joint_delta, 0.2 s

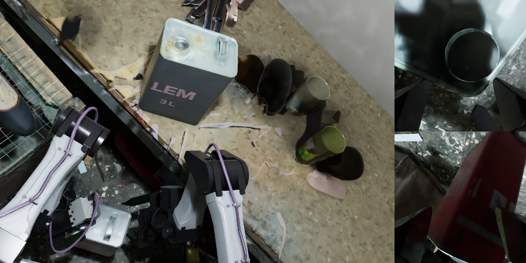R joints 21 175 56 50 -11 83, 255 -59 -318, 26 31 -91, -81 -44 -38, 87. L joints -14 183 47 67 33 38, 176 108 -330, 15 -60 -79, -87 -46 19, 87. Camera -70 177 870, 47 -27 -84, 17 -90 39

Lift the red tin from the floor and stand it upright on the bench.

R488504512446458453488 L502514516531516520487
